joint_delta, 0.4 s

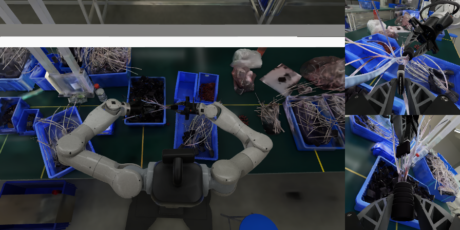R joints -24 -34 12 -98 28 -11 29, 478 -13 239, 29 89 -36, 78 -1 62, 30. L joints -31 -25 48 -98 -86 1 -43, 454 128 271, 25 -87 -42, -94 -33 12, 12. Camera -140 41 1283, 47 -3 -88, -3 -100 2

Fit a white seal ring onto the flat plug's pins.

R500499500499500500500470 L493510501501505505489513
